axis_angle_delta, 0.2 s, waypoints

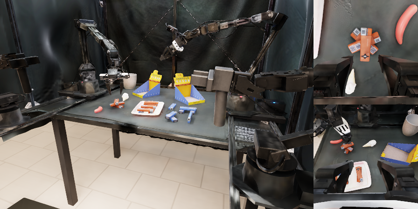R 3 -56 272, -1 82 -57, 100 0 0, 47. L -110 190 82, -1 0 -100, -52 85 0, 47. Camera -979 -378 350, 89 33 -32, 35 -94 0

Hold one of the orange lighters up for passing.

right position: 0.0 0.0 0.0; rotation: 0.25 0.96 -0.09 0.1; gripper: 4.6
left position: -0.1 0.0 -1.8; rotation: 0.97 -0.17 0.16 0.2; gripper: 4.7
